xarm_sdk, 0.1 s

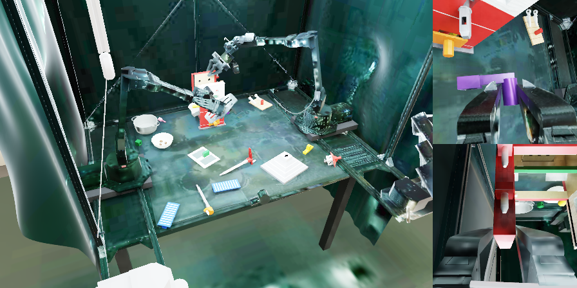R 346 -36 231, 5 71 -71, -100 7 -1, 18. L 100 -25 157, 62 -54 -57, -6 -76 65, 16. Camera -1021 484 936, 73 -30 -62, -38 -93 0
right.set_servo_cartesian([346.1, -35.7, 230.6, -179.5, 45.1, -93.7])
right.set_gripper_position(278)
left.set_servo_cartesian([99.7, -25.2, 156.9, 131.5, -30.1, 25.1])
left.set_gripper_position(254)

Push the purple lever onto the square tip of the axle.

right.set_servo_cartesian([319.7, -29.5, 230.6, -180.5, 44.8, -91.9])
right.set_gripper_position(0)
left.set_servo_cartesian([99.7, -24.9, 156.9, 131.5, -30.1, 25.2])
left.set_gripper_position(0)
